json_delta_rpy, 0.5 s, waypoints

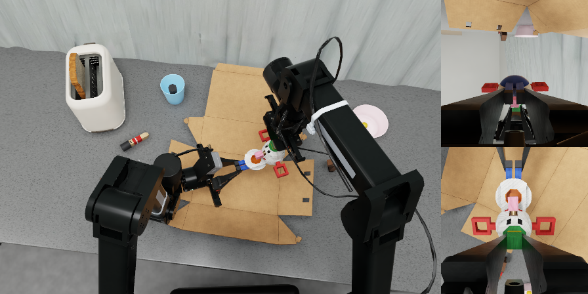R 383 -92 226, -7 7 -100, 96 29 -4, 18. L 351 -1 150, 28 -95 -11, 96 29 -2, 25. Camera 60 52 956, 40 -2 -92, -2 -100 1

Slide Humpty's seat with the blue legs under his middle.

{"right": {"position": {"x": 5.2, "y": -14.5, "z": -0.2}, "rotation": {"roll": -3.4, "pitch": -1.3, "yaw": -0.3}, "grip": 0.00}, "left": {"position": {"x": 1.8, "y": -5.1, "z": -0.1}, "rotation": {"roll": 0.2, "pitch": -0.3, "yaw": -0.2}, "grip": 0.00}}
